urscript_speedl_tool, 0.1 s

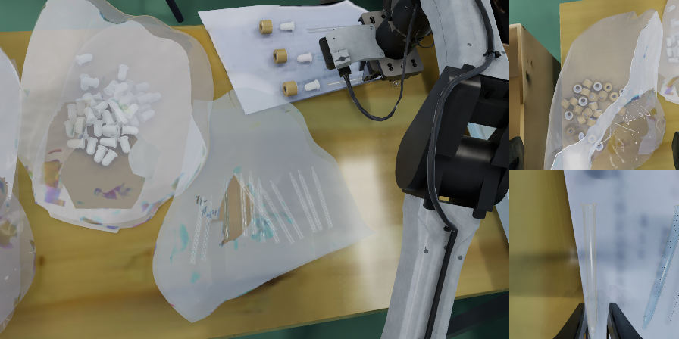R 298 679 540, -5 99 14, -31 -15 94, 15. L -319 394 242, -4 87 49, 100 0 8, 98. Camera 707, 16 88 46, 98 -18 0

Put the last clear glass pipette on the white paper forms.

speedl(in_tool([-0.005, 0.018, -0.038, -0.09, -0.04, -0.01]), a=5) # right
rq_move(216) # right
speedl(in_tool([0.000, 0.000, 0.000, 0.00, 0.00, 0.00]), a=5) # left
rq_move(0) # left
